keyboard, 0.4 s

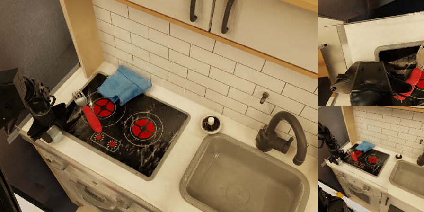R -237 643 369, -1 100 3, 62 -1 78, 36. Camera 729, 0 83 56, 100 0 0

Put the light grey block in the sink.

> a3 r1 q1 x36
